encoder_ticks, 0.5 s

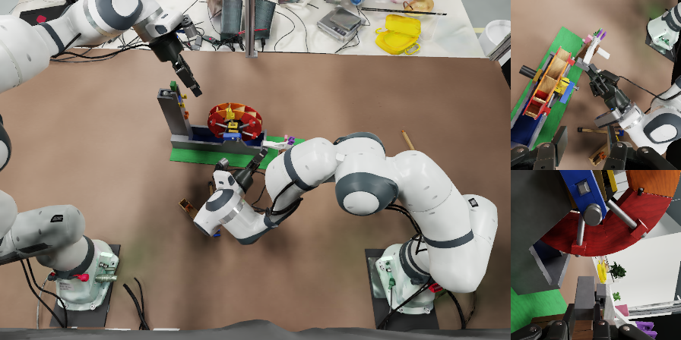R joints 60 54 25 -92 -83 70 69, 360 -45 117, 83 -53 -14, 1 -25 97, 22. L joints 16 2 -43 -106 -33 101 49, 429 160 382, -31 -47 -83, -84 -26 47, 48. Camera -186 -5 1092, 45 -1 -90, 1 -100 2
2725,2664,2337,1007,1104,2850,2829,22,2232,2070,1554,841,1674,3199,2604,48

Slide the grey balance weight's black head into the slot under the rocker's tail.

2733,2688,2334,1035,1101,2831,2829,0,2232,2070,1554,841,1674,3199,2604,48
